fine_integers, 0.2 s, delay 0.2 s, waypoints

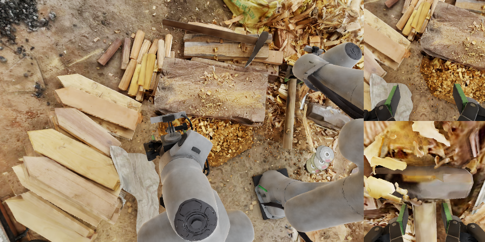R 473 -417 33, 0 1 -100, -40 -92 -1, 58. L 343 251 378, 44 0 -90, 1 -100 1, 88. Camera 328 275 1031, 7 -11 -99, -23 -97 9
47295,-41744,3309,-30649,6322,60,5806,34322,25053,37755,30541,149,7088,8759

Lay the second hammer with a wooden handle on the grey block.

47389,-41862,2577,-30682,6339,-58,5773,34322,25053,37759,30542,147,7088,8760
